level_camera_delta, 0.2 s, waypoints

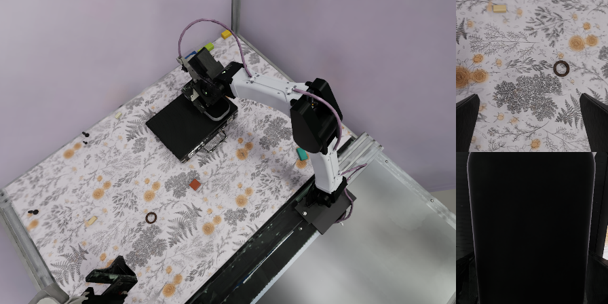R -82 681 427, -43 81 40, 68 0 73, 84. L -286 542 -117, -56 50 66, 69 -15 71, 92. Camera 765, 0 95 31, 100 0 0

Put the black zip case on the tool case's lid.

R502487499501501501510 L506531522497510502488
